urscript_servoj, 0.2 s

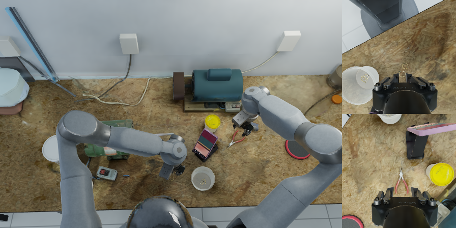R joints -125 -48 60 88 19 13 -56, 485 -351 124, 0 0 -100, 78 62 -1, 47. L joints 151 77 -91 -107 12 -19 58, 314 -48 59, -3 -5 -100, 44 90 -6, 19. Camera -21 -16 1327, 45 -2 -89, -3 -100 0
servoj([-2.1835, -0.8301, 1.0414, 1.5385, 0.3298, 0.2269, -0.9689]) # right
rq_move(137) # right
servoj([2.6382, 1.3417, -1.5839, -1.8590, 0.2092, -0.3235, 1.0047]) # left
rq_move(208) # left

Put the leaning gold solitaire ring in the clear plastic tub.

rq_move(136) # right
servoj([2.6056, 1.3201, -1.6657, -1.8912, 0.0235, -0.1124, 1.0654]) # left
rq_move(221) # left
